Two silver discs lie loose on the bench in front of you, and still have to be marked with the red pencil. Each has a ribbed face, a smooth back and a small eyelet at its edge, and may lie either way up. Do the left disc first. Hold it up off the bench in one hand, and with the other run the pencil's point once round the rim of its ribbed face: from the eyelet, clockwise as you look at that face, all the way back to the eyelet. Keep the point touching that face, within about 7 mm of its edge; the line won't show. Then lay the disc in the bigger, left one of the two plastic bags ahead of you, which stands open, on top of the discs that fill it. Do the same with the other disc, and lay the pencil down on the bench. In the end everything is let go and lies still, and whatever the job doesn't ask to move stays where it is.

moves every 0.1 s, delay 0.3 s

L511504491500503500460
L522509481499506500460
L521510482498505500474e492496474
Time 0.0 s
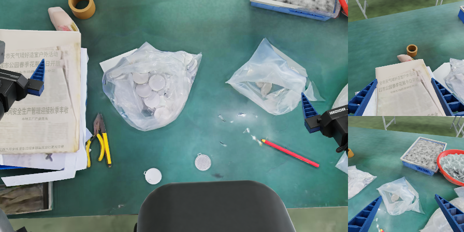C579 R582721307478557579596498529101e589708194 L419722325515558580598504480101e424715216

L521509482498506501493e485492472
L525511477498509502500
L527513476498510501500
L516508486499506500500e490492480
L517508486499505500500e488490480
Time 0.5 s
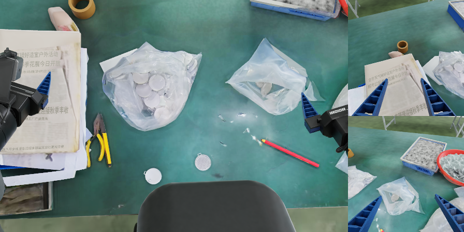C579 R582721307478557579596498529101e589708194 L430726315523560577595504468061e422714207

L523511479499508502500
L528513475498510501500
L516508485498506500500
L516508486499505500500e495493487
L523511481499508500500e496492483
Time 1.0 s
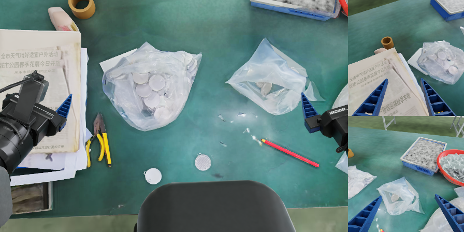C579 R582721307478557579596498529101e589708194 L441731305532562572589505455061e420711197

L528515475497510501500
L516509486498505501500
L516509486499506500500
L522512481499508500500
L527514476498509500500
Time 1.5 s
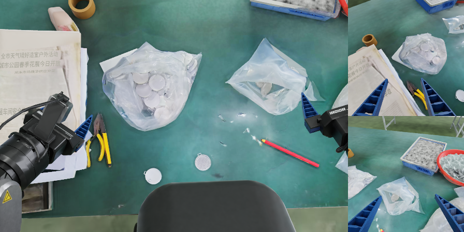C579 R582721307478557579596498529101e589708194 L451736297540564566584505445061e421708190

L517508486499505500500
L516510486499505500500
L522513481499508501500
L526516477498509500500
L516509487499506500500
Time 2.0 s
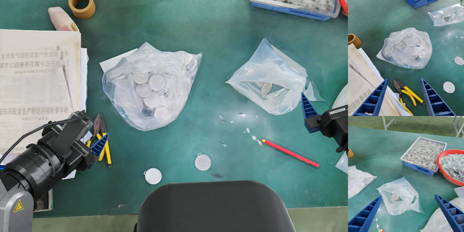C579 R582721307478557579596498529101e589708194 L460741289547565560576505435061e423707185

L515511486498506500500
L521516482498508501500
L525519478498509501500
L516511486499505500500
L514513487498505500500
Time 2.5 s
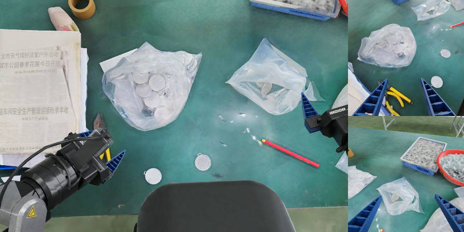C579 R582721307478557579596498529101e589708194 L471748280554567551566504425061e424706181

L519519483499508500500
L523522480498509500500
L514514486498505500500
L513516489499506500500
L515522487499508501500
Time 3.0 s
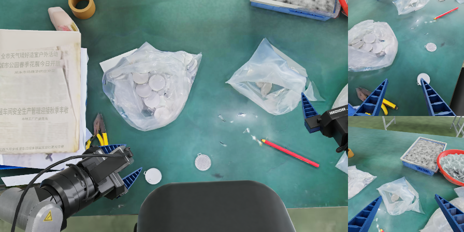C579 R582721307478557579596498529101e589708194 L480757271560568542556503417061e426706180

L516523486498507501500
L512517491499505500500
L508515494499505500500
L505514497499505500500
L503512498499505500500
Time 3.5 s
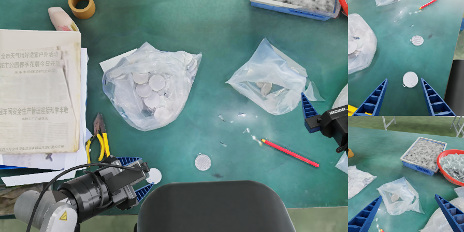C579 R582721307478557579596498529101e589708194 L487766265563570534546502411061e426707181

L503510498499504500500
L502509498500503500500
L502507498500502500500
L502506499499502501500
L502506499
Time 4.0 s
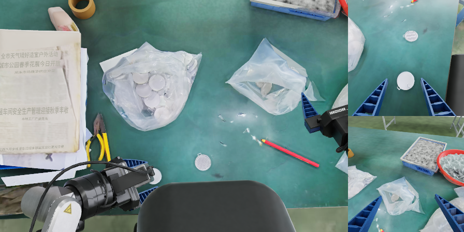C579 R582721307478557579596498529101e589708194 L488772264565570529539501408061e426708184

L502506499500502500500
L502505499
L502502500
hold
hold
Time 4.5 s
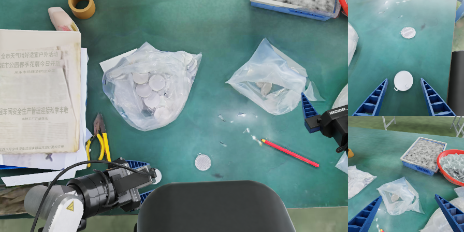C579 R582721307478557579596498529101e589708194 L489775264566571526537500407061e425709185

hold
R500502500e500500500
R498509499498497499500e500500501
R496519498496493498500e501501503
R494527497495491497500e501501503
R492534495495489497500e501500503
R489539492494486498500e502501504
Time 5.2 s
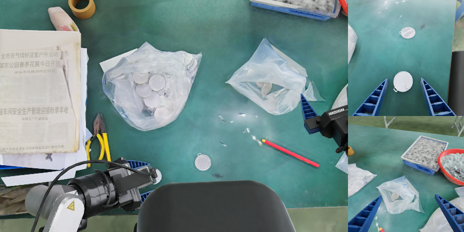C579 R582724307475560576594496534101e590708195 L489775263566571526537500407061e425709185

R488543490493484498500e503501506
R486545487494482497500e503501507
R485545484495482498500e502501506
R484544481495482499500e502501506
R483542480495482500500e503501507
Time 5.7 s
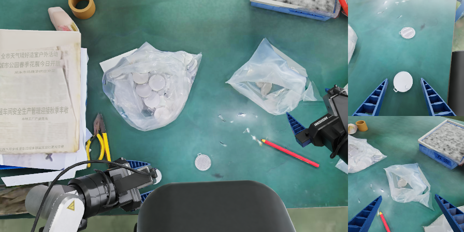C579 R576745302460568561581495559101e590709197 L489775264566571526537500407061e426709185

R484539479496482501500e503501508
R485535478498483501500e502501506
R487530479498485501500e502500505
R488525480498488502500e502500505
R491520484499490502500e501500504
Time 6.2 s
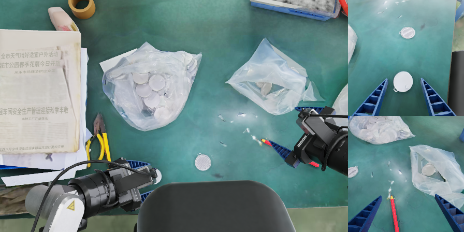C579 R568765292444572541557498582101e591709200 L489775264566571526537500407061e426709185

R493515487499492501500e501500503
R496508493500496501500e501500502
R498503498e500500500
hold
hold
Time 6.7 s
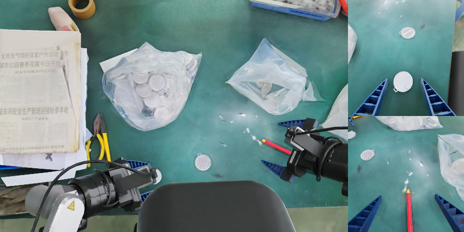C579 R564774285436571530543500590101e592709202 L489775264566571526537500407061e426709185

hold
hold
R500502501500500500460 L500502501500501500493
R500503501500500500460 L501504501500501500493
R500504502500499500460e510495502 L501504502
R500504502500499500460e513493503 L501503501
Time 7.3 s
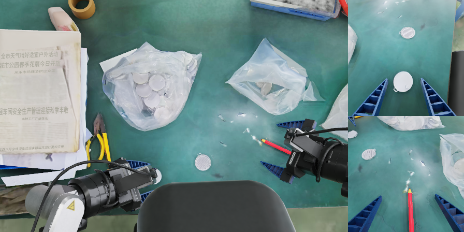C579 R564775285436570530543500590087e593709202 L489775264566571526536500407058e426709186

R501505500499499499469 L501503501
R500505500500500500484 L501503501
R500505501 L501504501
R500505500e506497501 L501503500
R499503500e507496502 L501503500
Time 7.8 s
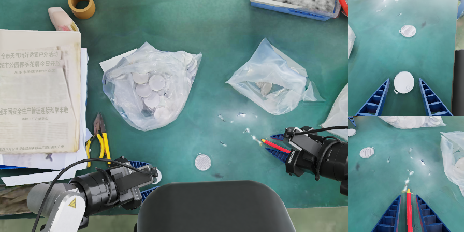C579 R564777285436571530542500591025e596708203 L490777264566571526536500407055e426710187

R501504498 L501502500
R501502498 L500502500
R500501499 L500502500
R500500500 L500502500
L501502500
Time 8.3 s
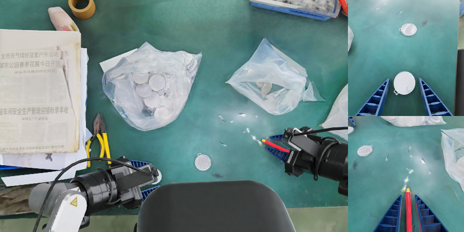C579 R564779285435570530542500591025e597707203 L490779265566571526536500407055e426710187

L500500500
L500500500
hold
hold
hold
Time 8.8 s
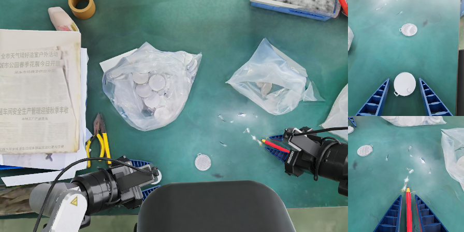C579 R564779285435570530542500591025e597707203 L490779265566571526536500407055e426710188

R500501500500500500495 L499501499
R500502500500500500495 L498501498
R500502500500500500494 L498501498500500500495
R500501501500500500494 L498501498499500500495
R500500501500500500494 L499501499499500500494
R499500500500500500494 L499501499500500500494
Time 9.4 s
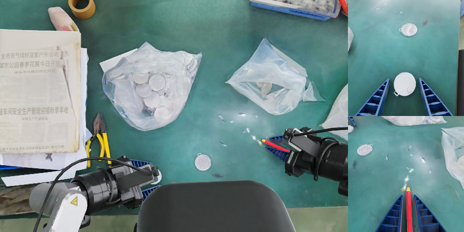C579 R564779285436570530542500591019e597707204 L490779265566570526536501407053e426710188

R499500500500500500495 L498501500500499500494
R500500500500500500495 L498501499500499500494
R500500500500500500495 L498501499500500500494
R500500500500500500495 L498501500500500501494
R500500500500500500495 L498501500499500501494
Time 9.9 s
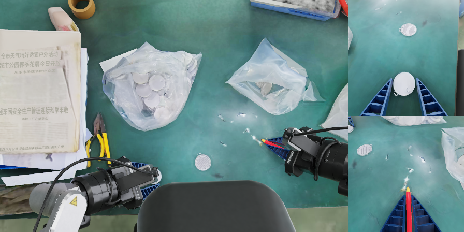C579 R564779285435570530542500591008e597707204 L490779264566570526536500407042e426710188

R500500500500500500495 L498501500500500500495
R500500500500500500507 L498501500500500500507
L498501499
L498501499
L498501499
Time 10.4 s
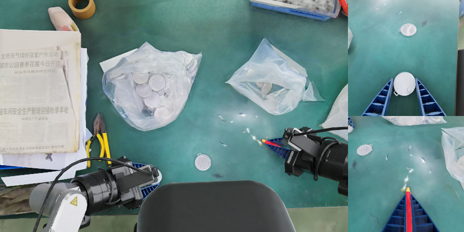C579 R564779285435570530542500591007e597707204 L490779265566570526536500407041e426710188

L498501499
L498501499
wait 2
R497496499500500500490 L501494501498498499490
R494491498 L503488503496496498490
R490488497500502501494 L509482508492493496490
R487486496501503502494 L514479511488490493490
R486485496501503503494 L517478514488489492490
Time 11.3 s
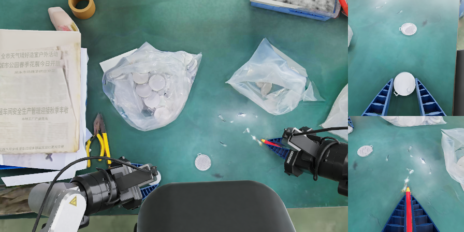C579 R563777285436570530542500591007e596707202 L490778264566571525539496408041e427711188

R486485496501503503494 L517480514488489493490
R486485496502504502494 L517481515488489493490
R485485495501504502494 L517481515488489492490e497505519
R485485495501503503494 L518481514488489492490e492503520
R485485496502503503494 L518483512488490493490
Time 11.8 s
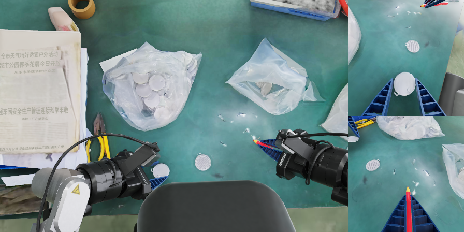C579 R555770284435567535547500588007e594706196 L497769269569569520554468422041e431714194

R484485495501504503494 L519483512487490493490
R484485495501504503494 L519483514487489492490e499503519
R483485495501503503494 L518483515487489492490e494502520
R483485495501503503494 L518485512487490493490
R483485495501503503494 L519484512488489493490
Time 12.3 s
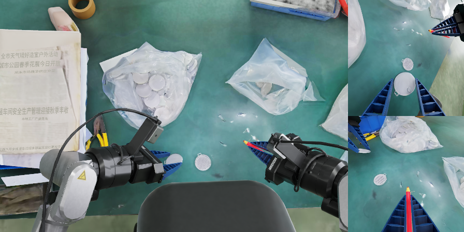C579 R548762282434563541553501585007e589705189 L505761275574565519564443448041e433717202

R483485494501503503494 L519483513488489492490e501502516
R483485495501504502494 L519483513487489492490e495500519
R483485495501504503494 L518485512487490493490
R482484495501503503494e497492488 L519484512487490493490
R483485495501503503494e500491488 L519484513487489492490e503501515
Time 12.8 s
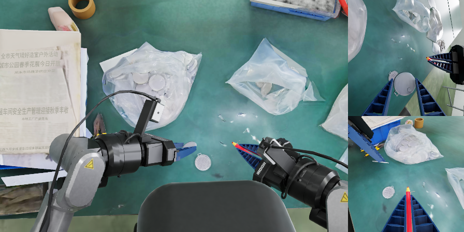C579 R540755279434560546558502581007e584704182 L513754281577561519564426479041e433718210

R482485493501502503494 L519483513487489492490e499499516
R482485493501503503494 L518485511487490493490
R484486496501504503494 L518485511488490492490
R486488496501504503494e500492490 L515487510487489492490e503500509
R492493498e506493495 L509492505493494496490e496499507
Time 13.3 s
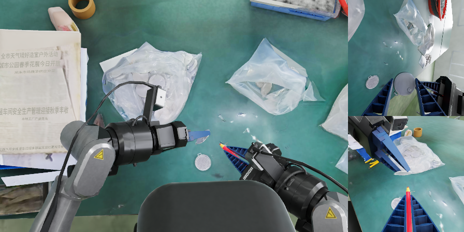C579 R531747277434555551562503578007e581701177 L521747287580556521555417513041e435718216

R497499496 L505497500
L503498499
L503497500
L503497500
L503497500
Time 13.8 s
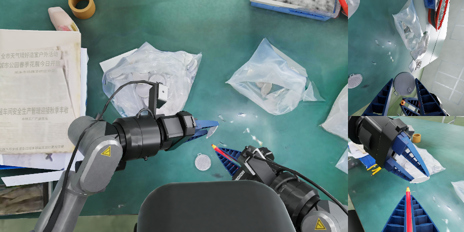C579 R528744276434553554565504576007e579700174 L524744290581554522548417527041e437719219

L502498499
L502498499
L502498500
L502498500
L502498499
L502498499
L502498500
L502498500
L502498499
L502498499
L502498500
L502498500
L502498499
L502498499
L502498499
L502499499
L502499499
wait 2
R500503505e497506506
R500509514e490515514
R500510517e488518517
R500505511e493510510
R501502504
R501501501
hold
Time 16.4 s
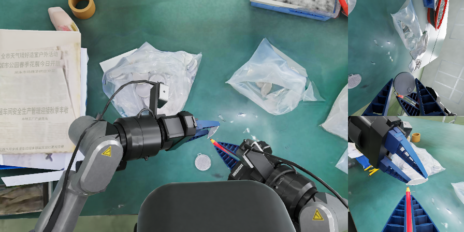C579 R527746280434552554565504576007e577703177 L525744290582553522548416527041e437719219

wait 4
R501500501
R500499501
R500499501e515497504
R499499501e518497504
R498500499
R498499500
R498500501
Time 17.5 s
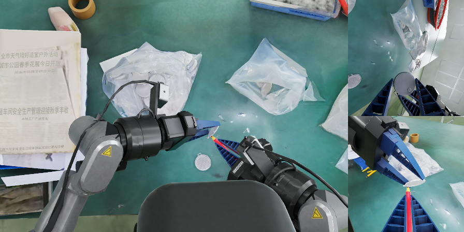C579 R527746281434553554565504575007e579703178 L525744290582553522547416527041e437719219

R498500500e509499503
R498500500e510498503
R498500500
R498499500
R500500500
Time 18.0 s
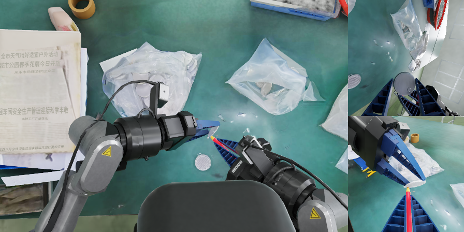C579 R527746281434553554565504576007e582703179 L525744290582553522547416527041e437719219

hold
hold
hold
hold
R500499500e500500499
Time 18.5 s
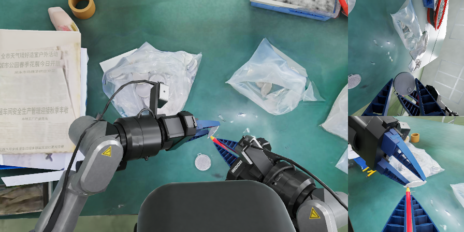C579 R527746282434553554565504576007e583702179 L525744290582553522547416527041e437719219

R500496499e500499499
R500495498e500498498
R500497499e500499499
hold
hold
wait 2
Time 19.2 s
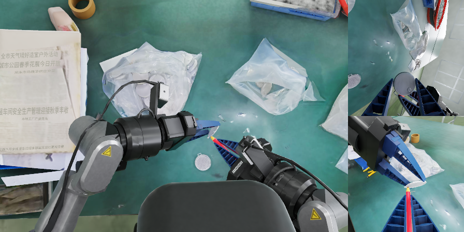C579 R527745281434553554565504576007e583702179 L525744290582553522547416527041e437719219

R500496500
R502493500
R503491501
R503492502
R504493504
R505494505
R506495507
R506497508
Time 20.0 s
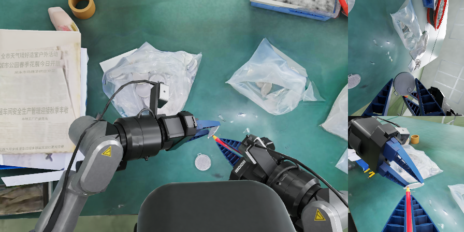C579 R528742282434553553565505576007e585702180 L525744290582553522547416527041e437719219

R505500509
R505502509
R504504508
R503505508
R502506507
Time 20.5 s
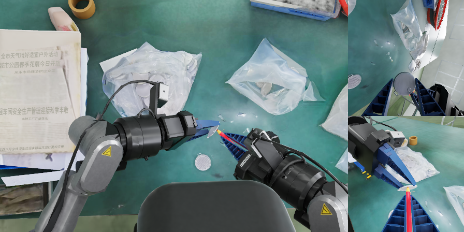C579 R530741285434553553565504576007e587703183 L525744290582553522548416527041e437719219

R501507506
R500507504
R498508503
R497508501
R496508500
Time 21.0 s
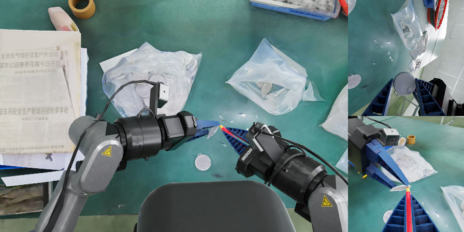C579 R532744288434553554565504576007e587705185 L525744290582553522548416527041e437719219

R496509499
R495509497
R494507495
R493506494
R493504492
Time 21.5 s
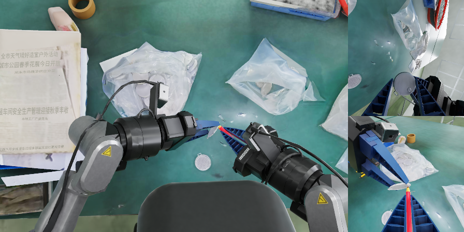C579 R530747288434553554565503576007e586705185 L525744290582554522548416527041e437719219

R493503491
R493500491
R494498491
R495496492e503494494
R496495493e504494495
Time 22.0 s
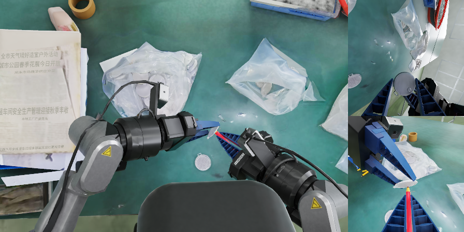C579 R528749285434553554565504576007e584704183 L525744289582553522548416527041e437719219

R497494493
R498493494
R499493496
R500492497
R500495498
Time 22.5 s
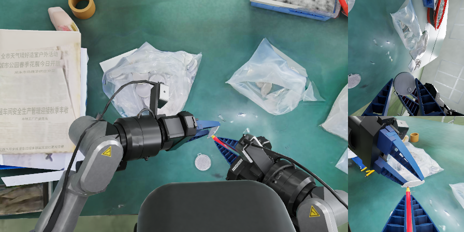C579 R527746282434553554565504576007e584702180 L525744290582553522547416527041e437719219

R500498499
hold
hold
R501502497e502498498
R504508488500498501494e507491492
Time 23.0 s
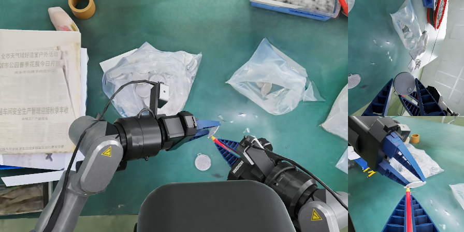C579 R527745281434553554565504576007e586700178 L525744290582553522547416527041e437719219

R510517478e513482487
R520525472e516475483
R525527469e516473483
R527525473498502499494e514475487
R522519482498503498494e509483491
R511510491498502498494e504492496
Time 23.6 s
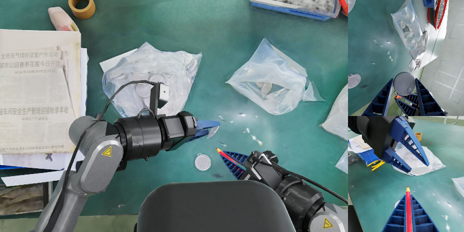C579 R533751272432551553563504578007e590694174 L525744289582553522547416527041e437719219

R503503497
R500502499
R500502499
hold
hold
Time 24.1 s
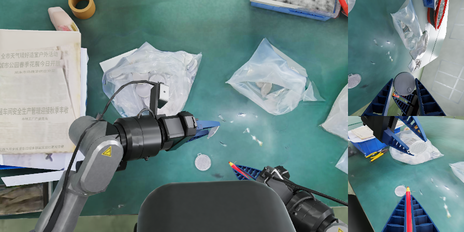C579 R538755267434553554565504576007e593688171 L525744289582553522547416527041e436719220

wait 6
L495501505504503503490
L489502510509506506490
L484503514512508508490
L482504515513509509490e478490521
L482505516513509509490e478489521
L482506515513509509490
L483505515513509509490
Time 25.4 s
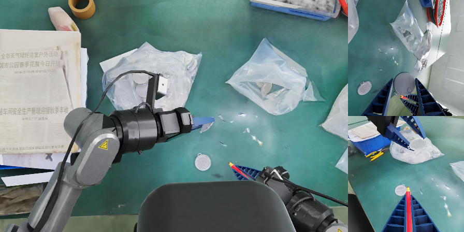C579 R538756267434553554565504576007e593688171 L519745295578558523558419507041e432717225

L483505515513509509490
L483505515513509509490
L482506515513509509490
L482506515513509509490
L482506515513509509490
